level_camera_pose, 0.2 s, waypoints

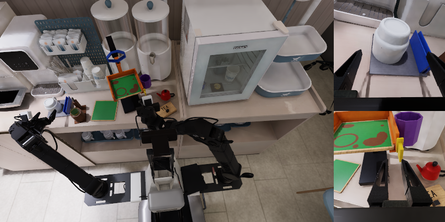R -122 724 505, -31 16 94, 95 5 30, 21. L -695 849 508, -3 20 98, 98 -20 7, 99. Camera 917, -1 86 52, 100 2 0
R470681376469516594595505530021 L326712377497520598598480507099

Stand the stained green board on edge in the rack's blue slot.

R468674378471527592596502529022 L326712377497520598598480507100
